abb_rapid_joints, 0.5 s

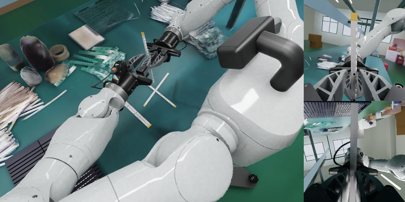R joints -158 48 117 -97 -67 39 -71, 327 -22 277, -26 96 0, -95 -26 17, 9. L joints 147 20 -121 -130 -90 -24 -23, 329 1 321, 26 -97 0, -95 -25 17, 19. Camera -9 310 798, 36 -36 -86, -71 -71 0
T_ROB_R: MoveAbsJ [-157.6,48.3,116.9,-97.5,-67.0,39.5,-71.1], vmax, fine, tool0;
T_ROB_R: g_MoveTo 8.6;
T_ROB_L: MoveAbsJ [146.7,19.8,-121.0,-129.5,-89.5,-24.4,-22.8], vmax, fine, tool0;
T_ROB_L: g_MoveTo 19.1;

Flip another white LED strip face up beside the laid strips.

T_ROB_R: MoveAbsJ [-157.9,47.8,117.5,-97.5,-67.3,39.0,-70.9], vmax, fine, tool0;
T_ROB_R: g_MoveTo 0.0;
T_ROB_L: MoveAbsJ [147.5,20.9,-121.5,-129.5,-89.7,-25.5,-21.8], vmax, fine, tool0;
T_ROB_L: g_MoveTo 0.0;
